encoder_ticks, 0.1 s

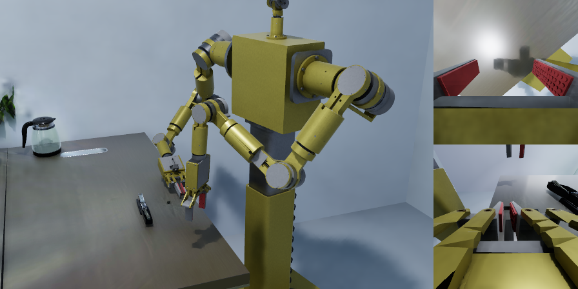R joints -121 55 -108 93 -63 52 -123, 261 -222 28, 21 93 -31, 98 -22 -1, 11. L joints -120 -104 155 -94 -23 114 -17, 380 80 99, 4 -6 -100, -85 -53 0, 83. Torso joints 238. Base. Camera 1122 1330 872, -52 -78 -34, -83 55 0
669,2677,814,3106,1336,2643,646,11,682,860,3807,975,1787,3348,1852,83,238,0,0,2048

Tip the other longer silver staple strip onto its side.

673,2682,814,3094,1341,2652,638,5,682,860,3807,975,1787,3348,1852,83,238,0,0,2048
